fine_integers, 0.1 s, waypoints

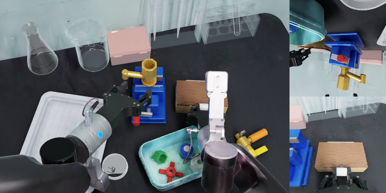R 528 -153 64, 81 -16 -56, -20 -98 0, 22. L 540 14 163, 72 -60 -35, 57 80 -18, 53. Camera 98 59 852, 52 -8 -85, -15 -99 0
52784,-15343,6433,26828,-2655,14208,2180,53951,1365,16337,4826,19124,-5892,5343

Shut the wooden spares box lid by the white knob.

52838,-15329,6517,26744,-2635,14347,636,55934,1061,16132,6781,18608,-6044,5408
